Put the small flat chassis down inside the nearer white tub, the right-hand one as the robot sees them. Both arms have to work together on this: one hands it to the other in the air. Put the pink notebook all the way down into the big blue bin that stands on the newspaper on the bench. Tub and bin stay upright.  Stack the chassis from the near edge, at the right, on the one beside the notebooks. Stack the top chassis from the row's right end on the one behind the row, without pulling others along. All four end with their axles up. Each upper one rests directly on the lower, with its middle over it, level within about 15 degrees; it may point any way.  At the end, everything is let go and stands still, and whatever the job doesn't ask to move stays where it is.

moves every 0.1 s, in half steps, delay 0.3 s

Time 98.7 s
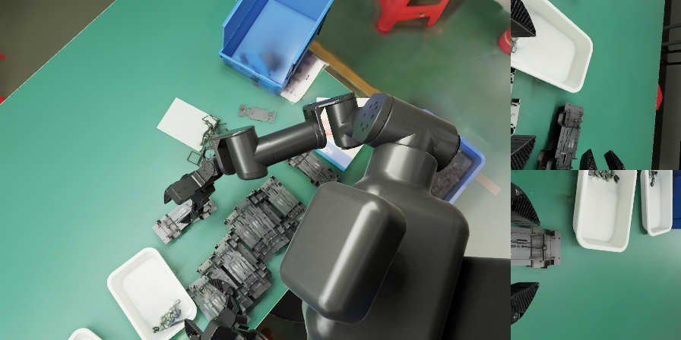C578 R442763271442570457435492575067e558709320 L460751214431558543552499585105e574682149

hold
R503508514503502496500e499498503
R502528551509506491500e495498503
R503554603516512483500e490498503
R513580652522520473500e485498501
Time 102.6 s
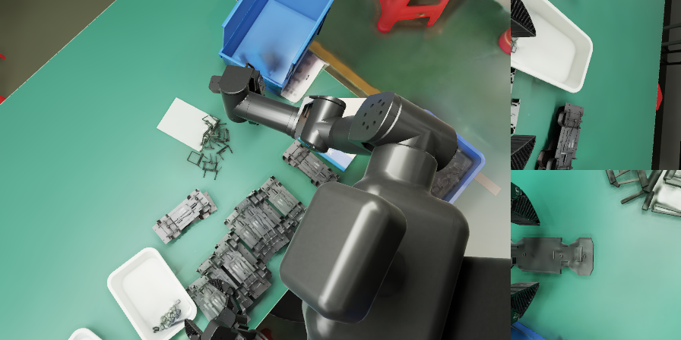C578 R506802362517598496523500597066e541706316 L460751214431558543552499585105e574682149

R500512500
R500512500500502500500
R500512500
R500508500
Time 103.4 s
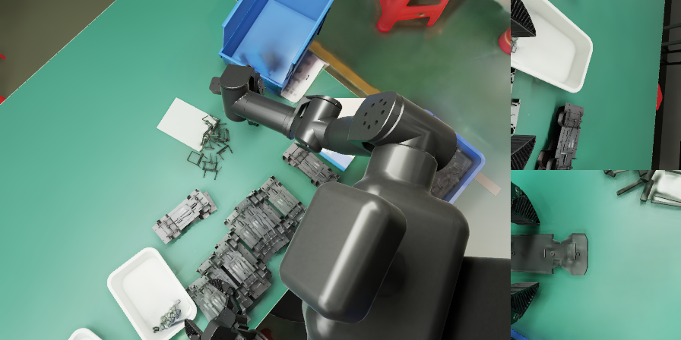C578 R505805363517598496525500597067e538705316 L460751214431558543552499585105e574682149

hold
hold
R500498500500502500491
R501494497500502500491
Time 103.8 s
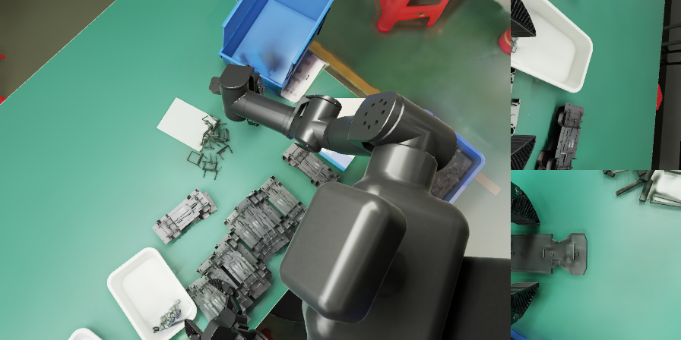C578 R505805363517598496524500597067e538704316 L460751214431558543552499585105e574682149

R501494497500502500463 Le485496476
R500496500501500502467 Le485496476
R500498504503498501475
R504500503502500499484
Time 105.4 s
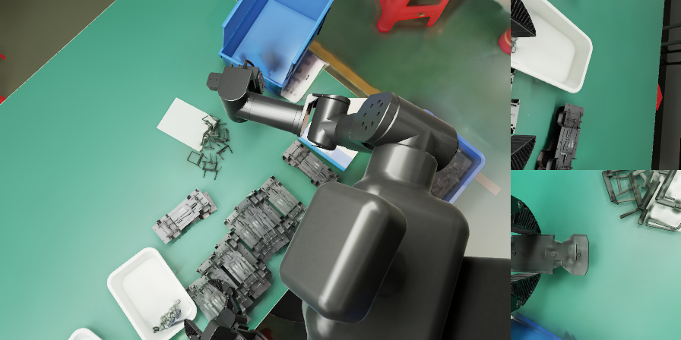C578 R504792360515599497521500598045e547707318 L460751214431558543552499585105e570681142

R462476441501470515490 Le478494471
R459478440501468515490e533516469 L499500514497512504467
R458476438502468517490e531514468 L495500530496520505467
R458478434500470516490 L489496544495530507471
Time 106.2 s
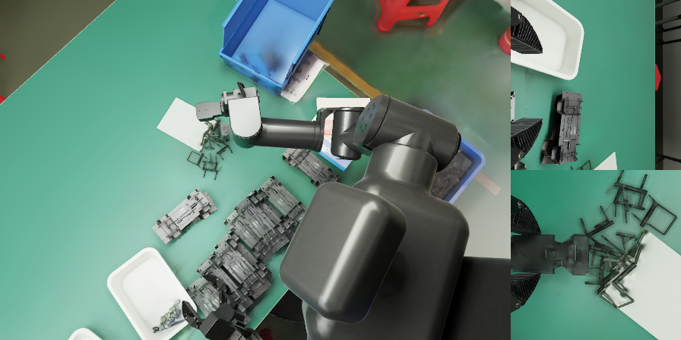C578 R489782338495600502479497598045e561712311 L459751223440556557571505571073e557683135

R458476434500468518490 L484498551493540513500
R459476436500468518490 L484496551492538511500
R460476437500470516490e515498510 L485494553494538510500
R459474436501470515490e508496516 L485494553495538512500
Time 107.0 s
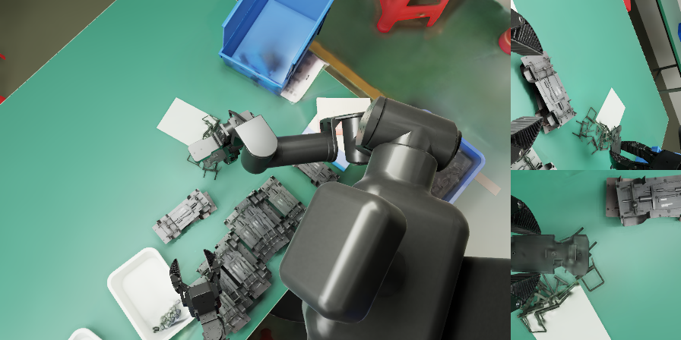C578 R473773315473596498442486580045e567712309 L456750245471556578596520521072e524691131

R463474438500470516490e500494521 L482494551495536512500
R461474439501470515490e495494525 L480494552495536512500
R460470446504470516490 L482498548494536510500
R473480462501480511490 L482494530498522508500
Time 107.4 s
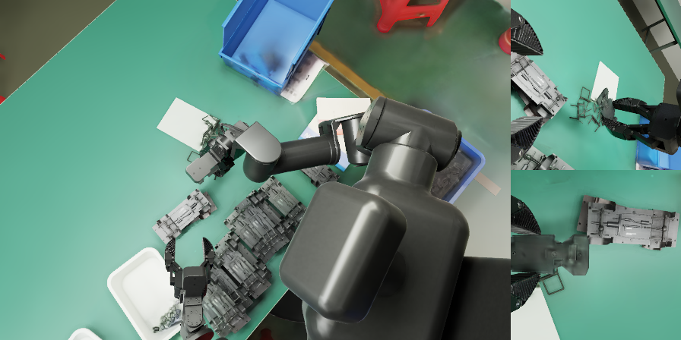C578 R466770304466594492430480569045e568712310 L455750255487558581596526496072e511694135

R478484471500484509490 L484494525499516507500
R474482468500484509490 L488498524497520506500
R475482466500484509490 L487496527498520505500
R482486475501488506490 L485496519498512505500
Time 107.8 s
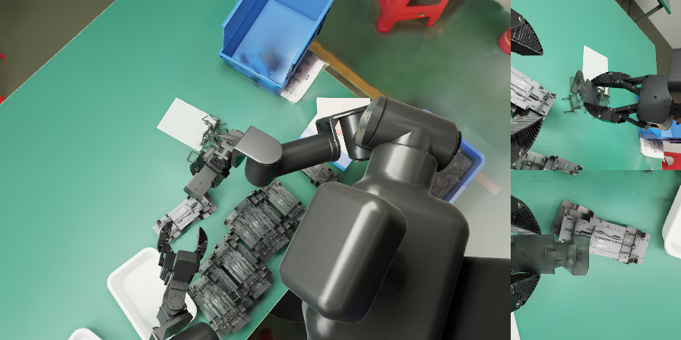C578 R461766296460591488422473557045e567712312 L453750262501560580592530476072e500696142

R484488479501490506490e491494516 L489498513500508504500
R486488482501490506490e490494519 L491498509499508503500
R488488486500492504490 L489500506499508503500
R488488486500492504490 L490498507499506503500
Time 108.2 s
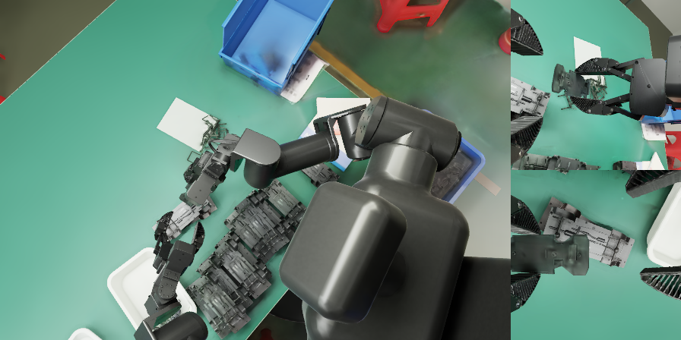C578 R457764290457589484419470550045e566711313 L452749267508562578588533465072e495697147

R488490486500492504490 L491498505499504503500
R489492488500494504490 L492498506501504502500
R489492488502494504490 L491498505501506502500
R494494492 L492498502
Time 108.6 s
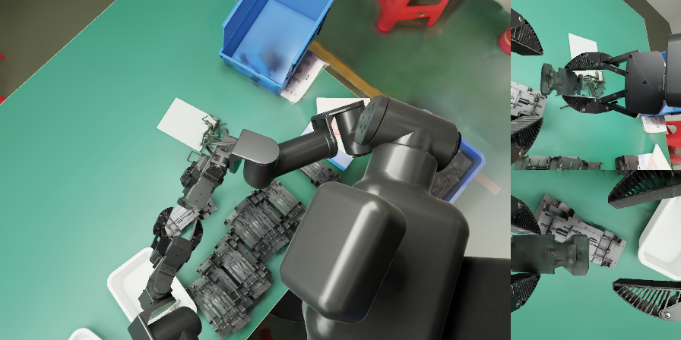C578 R455763288455588482417467545045e564711315 L452750270512563577585534459072e492698150

R498498496 L490498498
L494500497
L494500497
L495498496
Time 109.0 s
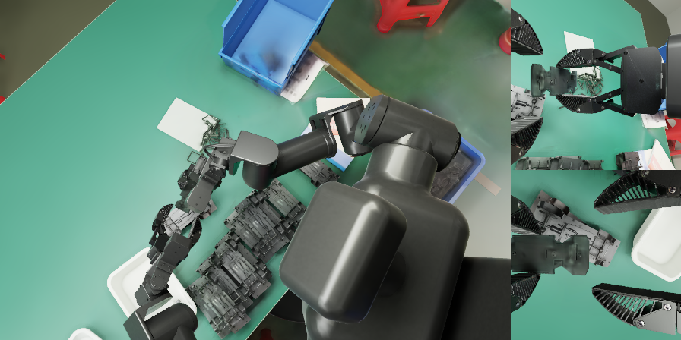C578 R454762287454587482417465543045e564711315 L452749271514563576583534457072e491698151

L495498496
L495500496
hold
hold
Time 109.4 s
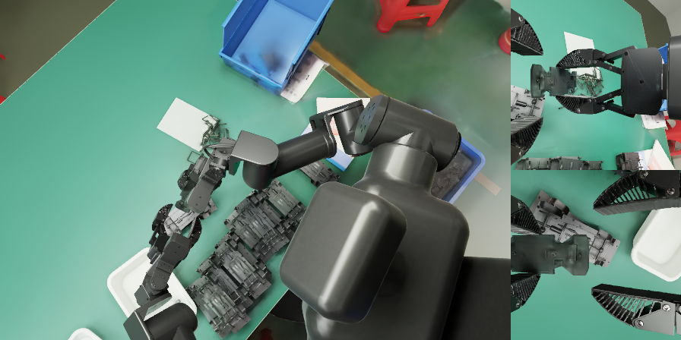C578 R454762286454587482417465543045e564711315 L451750270514563576584534457072e491698151

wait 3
L498510510
L496518518
L498518522497500499500
L499514519
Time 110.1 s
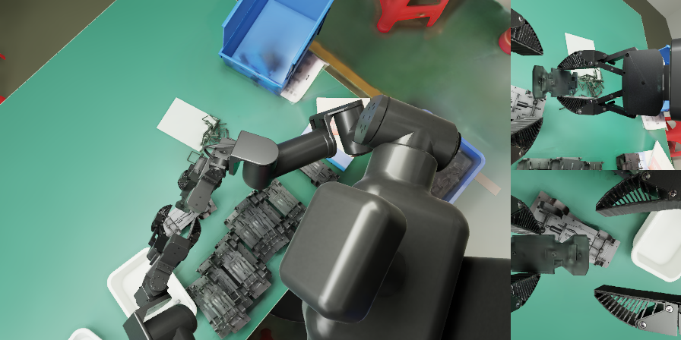C578 R454762286455587482416466543045e564711315 L451751271513563577584534457072e490698152

L500510516
L499512512
L499510512
L500510513
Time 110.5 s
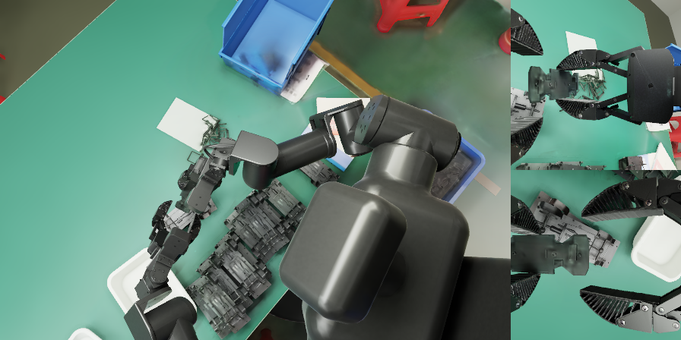C578 R454762286455587482416466543045e564711315 L450753274514564576584533457072e490699155

L500508513
L500504509500498500460
L500502504500498500460
L501500502500500500464
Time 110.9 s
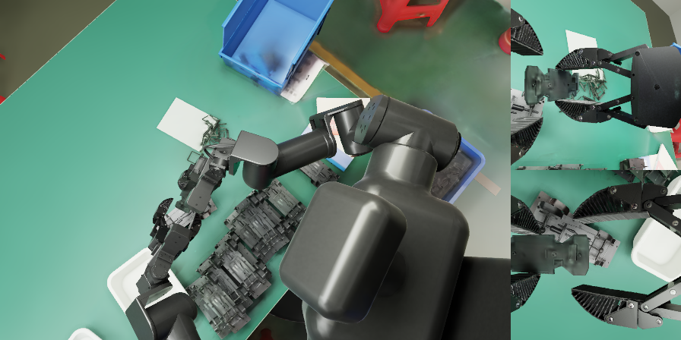C578 R454762286455587482416466543045e564711315 L450756276513564576584533457068e490700157

L501498502500502500482
L501498502500500500485
L501498502500500500485
L501500502500500500485
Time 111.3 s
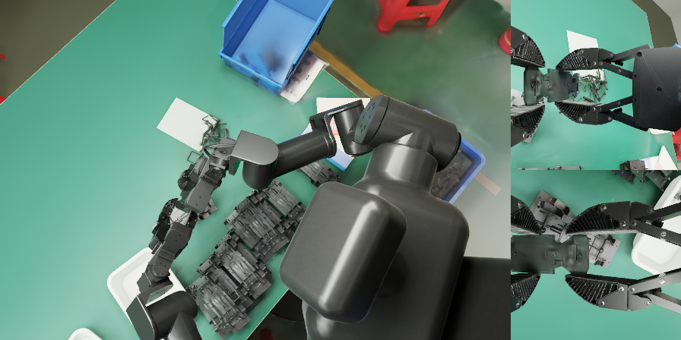C578 R454762287455587482417465543045e564711315 L450756276513564576584533457044e490701158

hold
hold
hold
hold
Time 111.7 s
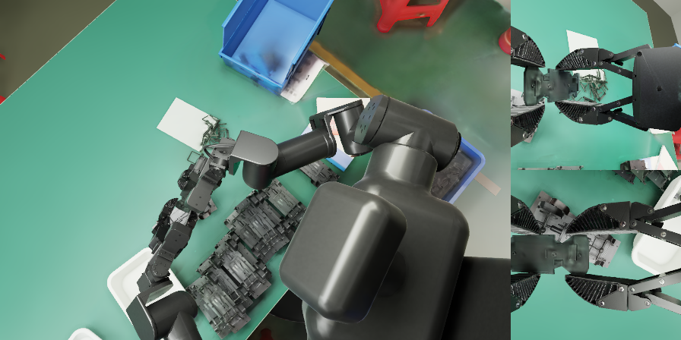C578 R454762287455587482416466543045e564711315 L450756276513564576584533457044e490701158

R499498498500500500518
R499498498500500500518
R499498498498500501515
R498498501498500501506
R505486504
R513476507
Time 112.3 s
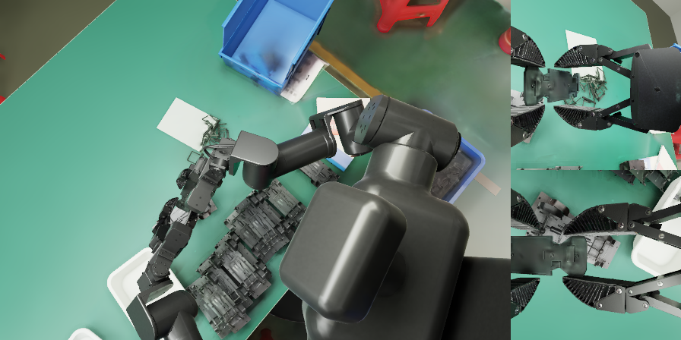C578 R454762286455587481416466543060e564711315 L450756277513564576584533457044e490701158

R519456510501500502494
R525446514500500500494
R523450508500500500495
R518458508
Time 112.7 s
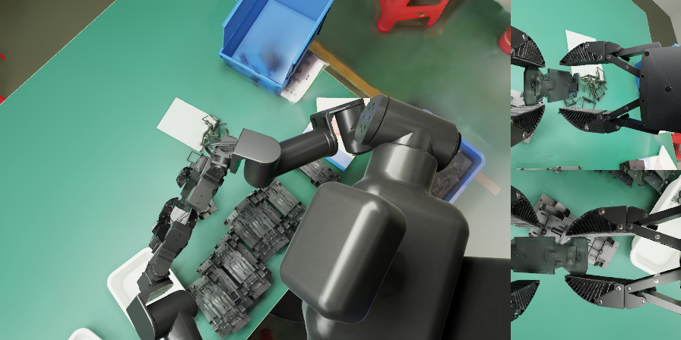C578 R457758287455587481416466543060e565710317 L450756277513564576584533457044e490701158

R510476502
R503490501
hold
hold
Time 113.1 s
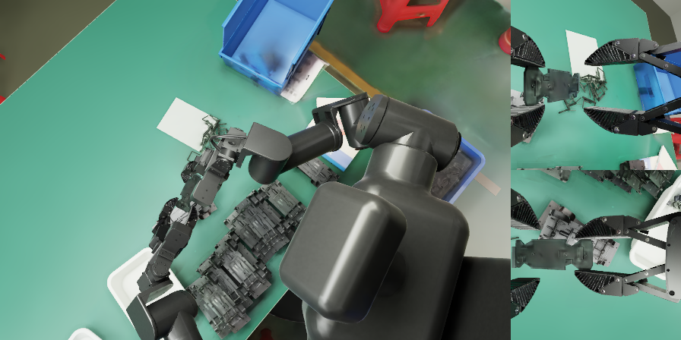C578 R460750289455587482416466543056e567709319 L450756276513564576584533457044e490701158

R507504510497504499500e511500499
R523520535494516494500e526502493
R550544573491532487500e547502486
R583566605488548477500e567502478
R619584629487558471500e583498472
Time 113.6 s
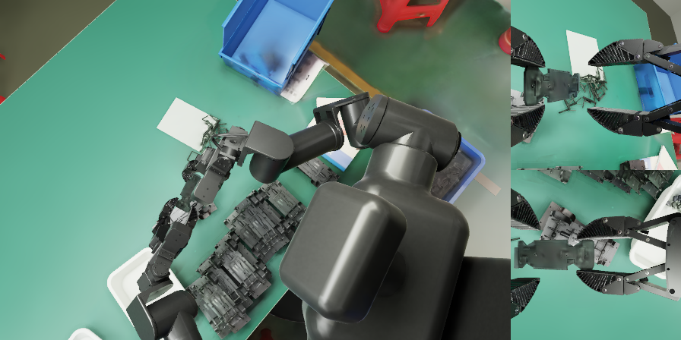C578 R462752292456588482418468547056e570709319 L450756276513564576584533457044e490701158

R658594645487566466500e595490470
R699598653491572462500e604482470
R727586646495572460500e605472467
R743568629497568461500e601466469
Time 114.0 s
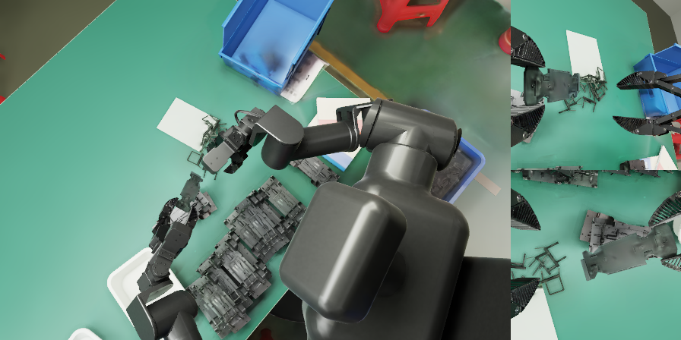C578 R488768319469595490442489581056e586707314 L450756276513564576584533457044e490701158

R741546612501562463500e592460474
R717526589501552468500e576460478
R672512565503540476500e559466482
R609504539503526485500e535478488
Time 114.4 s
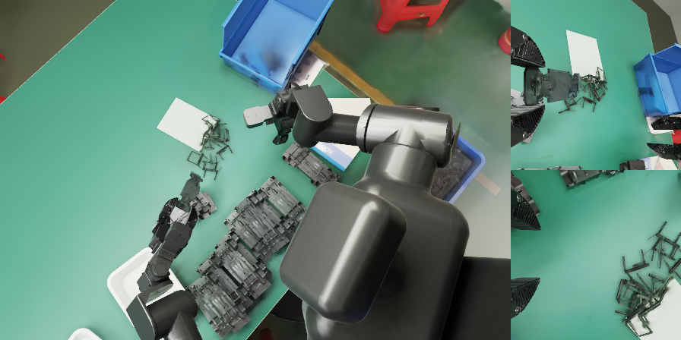C578 R533780344491600498482500598056e603702309 L450756276513564576584533457044e490701158

R549502515501510493500e515490494
R513502502
R504502500
R504502500
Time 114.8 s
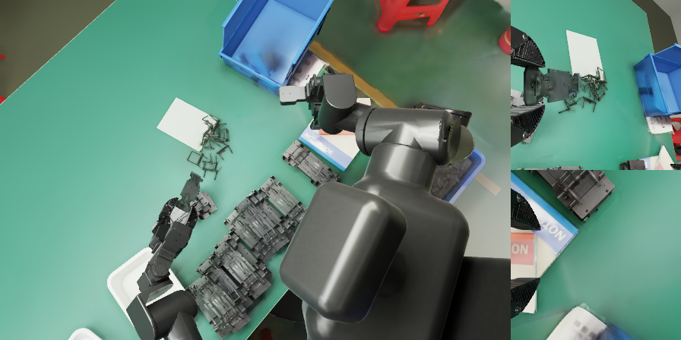C578 R551781351500600500497500600056e611698306 L450756276513564576584533457044e490701158

R504502500
R504502500
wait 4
R501522502 L496502484504492498490
R501542502 L489504467504482495490
R501558502 L485512447505472493490
R499564503 L483512439510466493490
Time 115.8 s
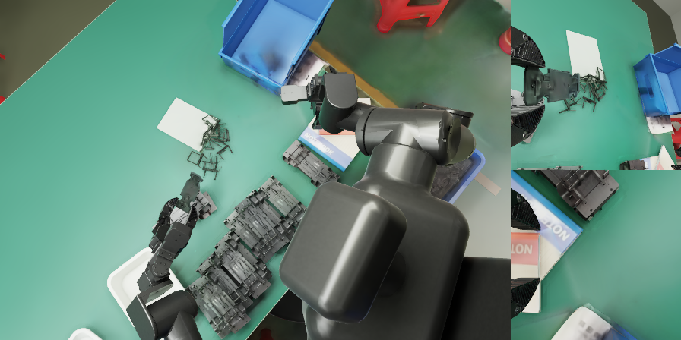C578 R552784351500600500497500600056e610699305 L449756275510563577586533461044e492700155

R501558502 L486516431509466491490
R498550501 L487516432509466491490
R499546503 L485512433509466491490
R498544501e490504507 L486514431509466491490
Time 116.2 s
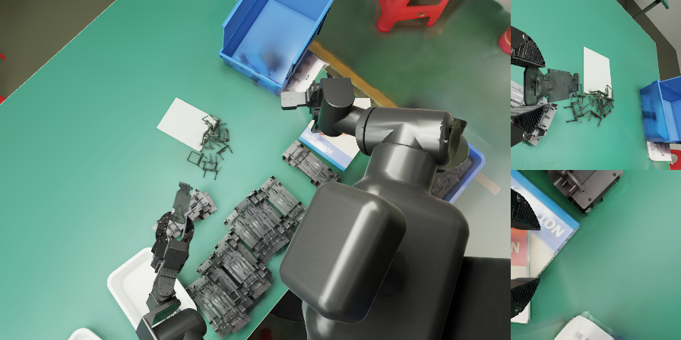C578 R553795351501600500497500600056e607701302 L445758263495558582594530485044e501699146

R514526497500496500500e512490510 L484514432509464491490
R528508494502490499500 L485514433509464491490
R536500483502482499500 L485514433509466491490
R529496478501474502500 L483512434510466493490
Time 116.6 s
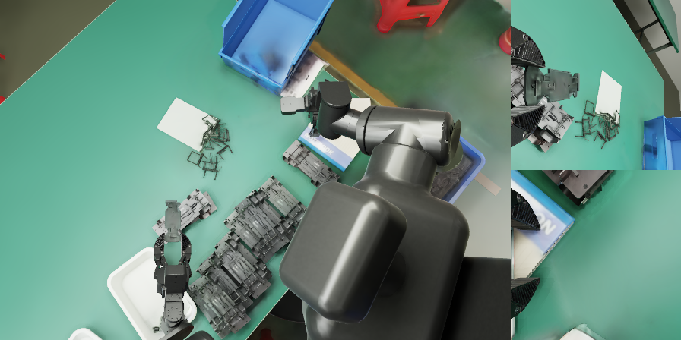C578 R553802351500600500496500600056e607702301 L441760251479553582596525508044e510697140

R531496477500472500500 L483512434510464493490
R533498478500472500500e543460513 L485514433509464491490
R533498480500472500500e542458516 L485514433509466491490
R534496479500472500500 L483512434509466491490
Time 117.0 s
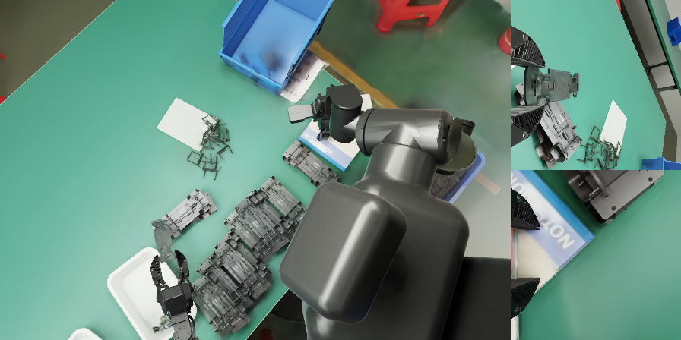C578 R561803346500600500478500598056e615696302 L436763236459549577591518537044e521696136

R534496479500472500500 L481514431509464491490
R535496481500472500500 L481514431510464493490
R536496487502472499500 L482514432510464493490
R537498489502472499500 L482516432509464491490
